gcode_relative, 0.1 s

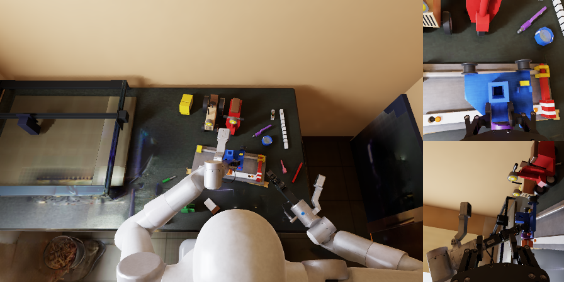R 357 -168 194, 78 62 7, 19 -14 -97, 39. L 444 -21 108, 49 -27 -83, -16 -96 22, 24. Camera 36 52 1191, 42 0 -91, 0 -100 0

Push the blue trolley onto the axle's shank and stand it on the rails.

T1 G91 G1 X0.0 Y0.0 Z0.0 A0.0 B0.0 C0.0 S38.5
T2 G91 G1 X0.8 Y0.7 Z-6.7 A1.7 B0.0 C-0.1 S0.0
